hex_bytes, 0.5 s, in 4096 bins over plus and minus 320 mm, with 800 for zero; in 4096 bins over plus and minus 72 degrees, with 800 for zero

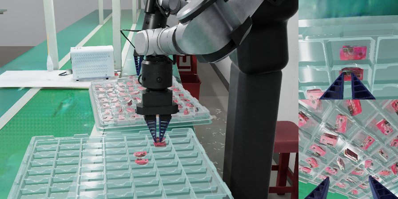R -17 352 1352, -17 97 -20, 79 1 -61, 58. L 24 454 997, 1 100 -5, 99 0 12, 13. Camera 464, 0 32 95, 100 0 0

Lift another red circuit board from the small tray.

8008008008008008006F87F1800703805802802F3C
